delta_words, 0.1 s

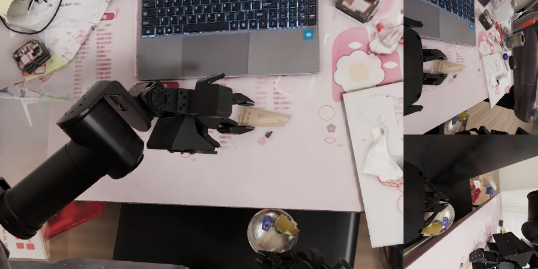R -94 855 -156, -78 56 28, 33 0 94, 4. L -126 836 110, 65 76 -3, -8 2 -100, 38. Camera 853, -24 97 9, 97 25 0

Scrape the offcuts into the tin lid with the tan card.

R tipaway 0 close 4 L right 0 close 6
